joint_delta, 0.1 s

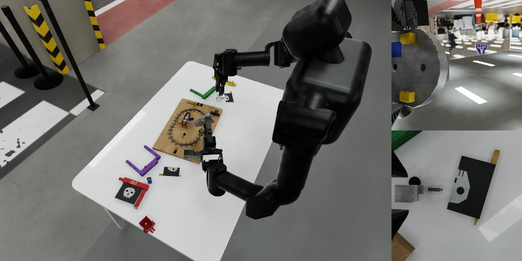R joints -42 -33 47 -74 -160 -67 -69, 480 -308 68, -1 3 -100, -76 65 3, 36. L joints 7 20 -12 -84 86 40 -42, 397 30 196, 55 -80 24, -16 18 97, 76. Camera 49 745 1082, 31 -55 -78, -87 -50 0

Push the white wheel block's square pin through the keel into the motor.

R504507496516497511510499 L500500500500500500500459
